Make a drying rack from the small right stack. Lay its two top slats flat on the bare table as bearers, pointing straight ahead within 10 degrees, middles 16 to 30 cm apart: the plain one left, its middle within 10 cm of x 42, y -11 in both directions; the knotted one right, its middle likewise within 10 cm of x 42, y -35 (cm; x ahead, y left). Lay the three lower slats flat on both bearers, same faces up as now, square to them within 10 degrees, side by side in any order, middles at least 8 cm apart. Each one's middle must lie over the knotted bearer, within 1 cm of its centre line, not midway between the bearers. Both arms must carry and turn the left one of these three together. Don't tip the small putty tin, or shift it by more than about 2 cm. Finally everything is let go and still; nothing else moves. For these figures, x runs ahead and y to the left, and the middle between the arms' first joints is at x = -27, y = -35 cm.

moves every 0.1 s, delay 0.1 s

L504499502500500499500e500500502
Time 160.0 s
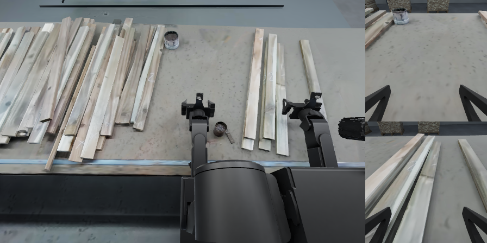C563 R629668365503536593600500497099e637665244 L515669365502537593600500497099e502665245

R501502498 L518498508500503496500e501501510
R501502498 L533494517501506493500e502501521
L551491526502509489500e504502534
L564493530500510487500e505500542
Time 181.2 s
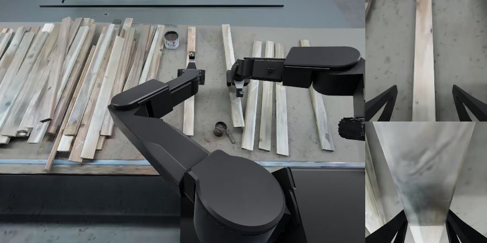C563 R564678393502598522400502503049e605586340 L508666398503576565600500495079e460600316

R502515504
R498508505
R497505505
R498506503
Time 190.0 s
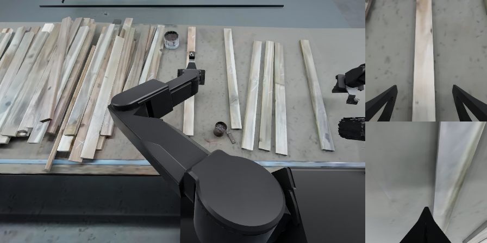C563 R682671380503598522401500515000e689577309 L508666398503576565600500495079e460600316

R538505499
R530514497500503499500
R519522498
R508524499
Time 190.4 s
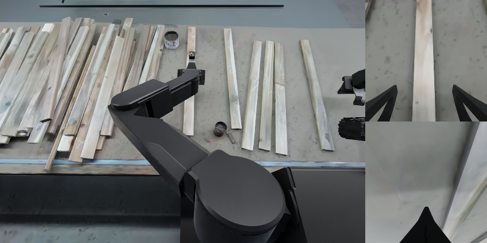C563 R692676379503598521401500515000e689579309 L508666398503576565600500495079e460600316

R499518503
R490511508
R489509507
R493508505
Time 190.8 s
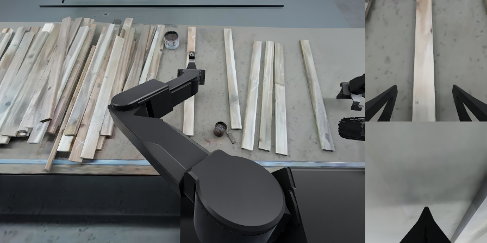C563 R695683378505598521401502516000e688584310 L508666398503576565600500495079e460600316

R494506504
R492503505
R490500506
R490499507501500502540
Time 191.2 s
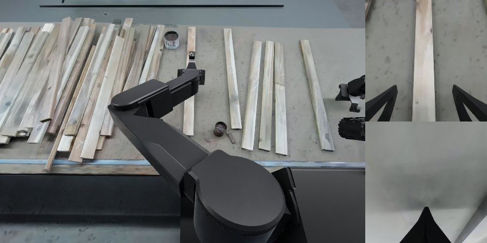C563 R696685378506598520401502516000e687586311 L508666398503576565600500495079e460600316

R491499506501500502540
R491499506501500502540
R493499504501499501540
R496500502501500500539
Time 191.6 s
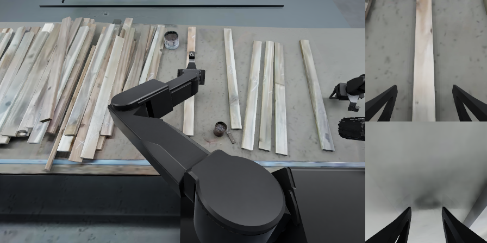C563 R694685379504598521401501516050e686586311 L508666398503576565600500495079e460600316

R498500500500500500524
R498500500500500501508
hold
hold
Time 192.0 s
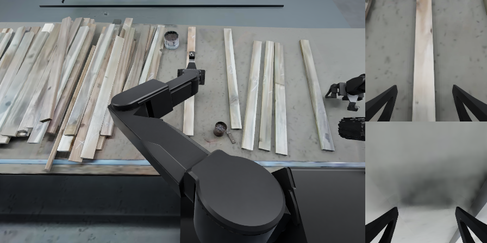C563 R694685380504597522401501516080e686586311 L508666398503576565600500495079e460600316

hold
R500489500
R500478500
R495461502
R498448502
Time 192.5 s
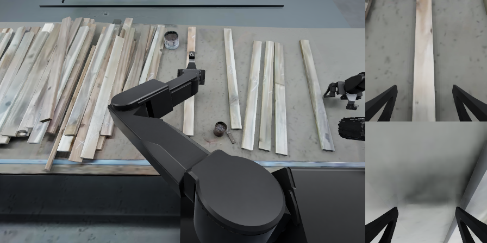C563 R690681380503598521401499516080e687583311 L508666398503576565600500495079e460600316

R488463500
R474484501
R463496500499499500500e498502503
R474496502e498503502
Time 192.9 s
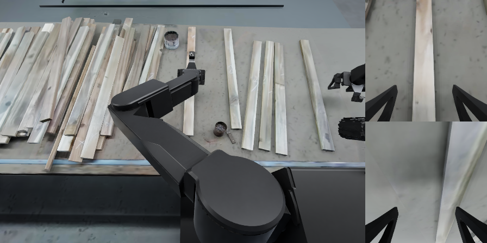C563 R686669381505597522402501519080e689576309 L508666398503576565600500495079e460600316

R466498506501498502500
R466500504
R457500505
R467500504
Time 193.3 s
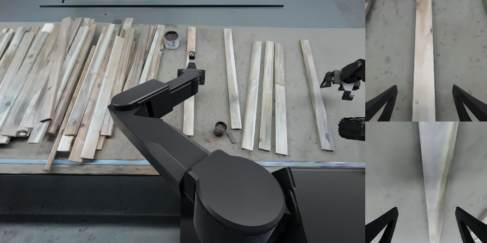C563 R675668383506597522402501520080e687577311 L508666398503576565600500495079e460600316

R469499504500499501500
R471499504
R459499506
R466499504
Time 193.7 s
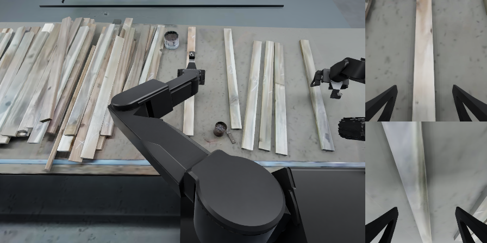C563 R664668385506597521402502522080e683578315 L508666398503576565600500495079e460600316

R470499503500499501500
R472499504
R459499506
R466500503
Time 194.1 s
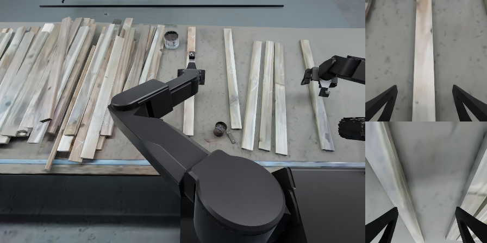C563 R652668387506597521403501523080e678579320 L508666398503576565600500495079e460600316

R470500502500499501496
R473500503
R461500506500500501500
R469499505
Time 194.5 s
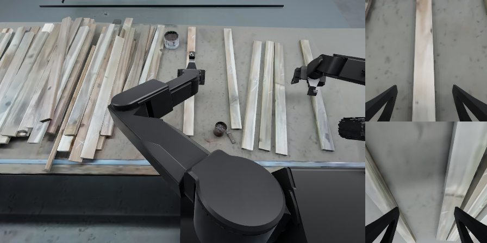C563 R640667388506598521403501523077e672580325 L508666398503576565600500495079e460600316

R474500504
R475500504500502499500
R464500506
R469499506500500501500
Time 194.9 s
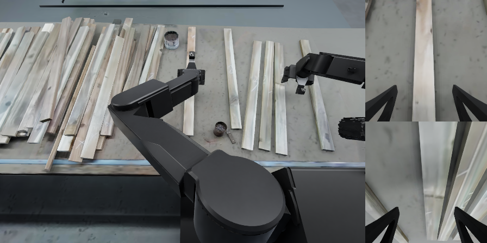C563 R628667390506598521403501523076e664581329 L508666398503576565600500495079e460600316

R477503505
R485506506501503499500
R481508505
R476505504
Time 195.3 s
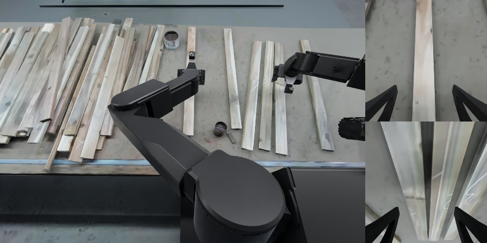C563 R618668391506597522403501524076e657584333 L508666398503576565600500495079e460600316

R486503504
R498506503
R504510502
R503511501
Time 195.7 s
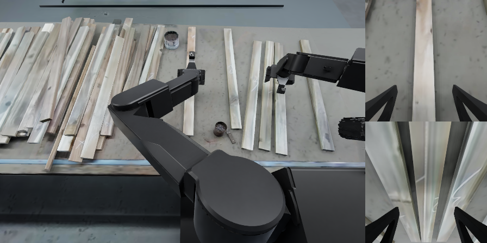C563 R612670392506597522403500523076e652586335 L508666398503576565600500495079e460600316

R501509501
R500507502
R501508502
R501508502
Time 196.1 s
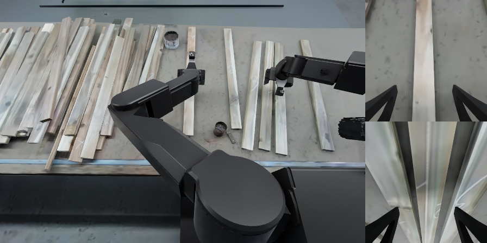C563 R612674392506598521403501524076e651588335 L508666398503576565600500495079e460600316

R501505502
R500502502
R501500503
R501500503
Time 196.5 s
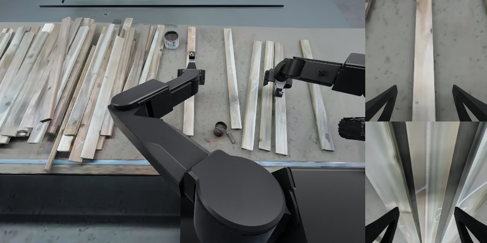C563 R612676392506598521403501524076e651589335 L508666398503576565600500495079e460600316

R501500502
hold
hold
R499504502500501500492
R498507502500501500492
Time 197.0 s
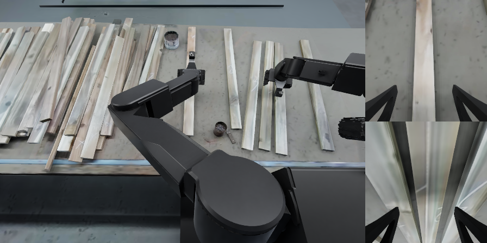C563 R612676392506598521403501525075e650590335 L508666398503576565600500495079e460600316

R497509502
R499505501
R500504502500500500495
R500505503500500500494
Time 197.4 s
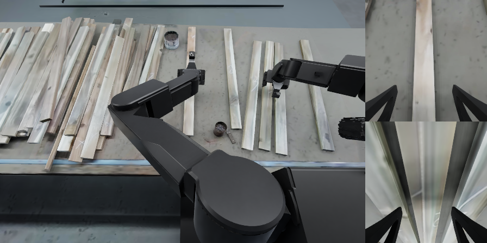C563 R611679392506598521403500525068e648591336 L508666398503576565600500495079e460600316

R499507502
R499507501
R500503501
R502501501
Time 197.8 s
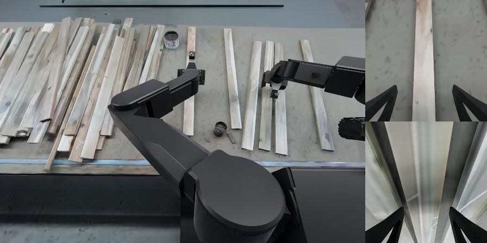C563 R610681393505598520403500525063e647593336 L508666398503576565600500495079e460600316

R503500501
R502499501
R502499501
R502500501
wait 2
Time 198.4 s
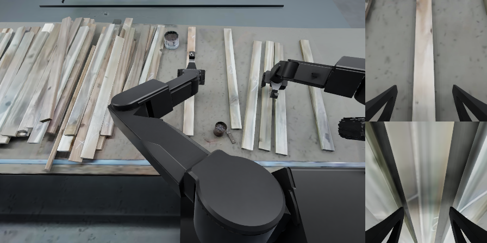C563 R610681393505598521403500525063e647593336 L508666398503576565600500495079e460600316

hold
R501503500
R501506500
R501509499
R499509499
R498506499
